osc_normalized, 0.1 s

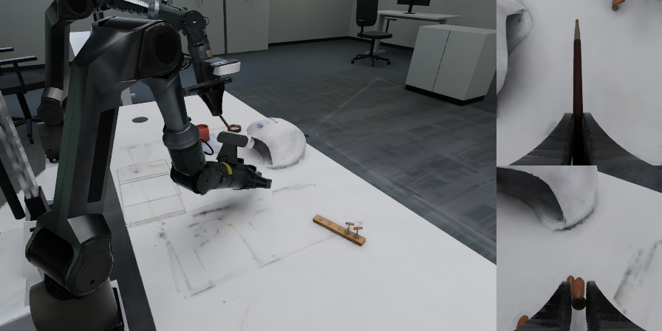R 387 -89 48, 80 38 -47, 47 -88 8, 10. L 377 96 158, 10 -30 -95, -96 -27 -1, 6. Camera 58 -661 458, 42 76 -50, 88 -48 0

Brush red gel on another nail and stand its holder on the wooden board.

[-0.033, 0.056, 0.003, -0.033, -0.011, 0.012, 1.00, -0.006, -0.043, -0.007, -0.001, 0.004, 0.000, 1.00]
